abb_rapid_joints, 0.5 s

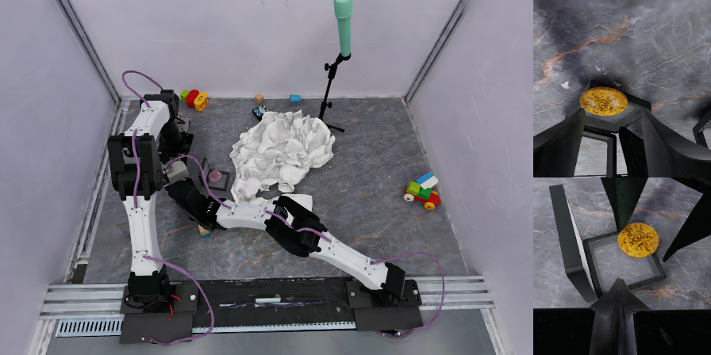R joints 66 158 124 17 32 10, 356 304 27, 81 53 -26, 55 -84 0, 0. L joints 0 136 115 -70 0 6, 419 312 32, -2 0 -100, -11 -99 0, 53. Camera -144 43 902, 51 -3 -86, -3 -100 2
T_ROB_R: MoveAbsJ [66.2,158.4,123.9,16.8,32.4,9.7], vmax, fine, tool0;
T_ROB_R: g_MoveTo 0.0;
T_ROB_L: MoveAbsJ [0.0,135.5,114.9,-70.2,-0.2,6.5], vmax, fine, tool0;
T_ROB_L: g_MoveTo 52.6;

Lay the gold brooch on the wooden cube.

T_ROB_R: MoveAbsJ [66.1,158.8,123.9,15.0,32.3,9.8], vmax, fine, tool0;
T_ROB_L: MoveAbsJ [0.9,136.8,114.9,-69.1,-0.1,5.0], vmax, fine, tool0;
T_ROB_L: g_MoveTo 51.3;
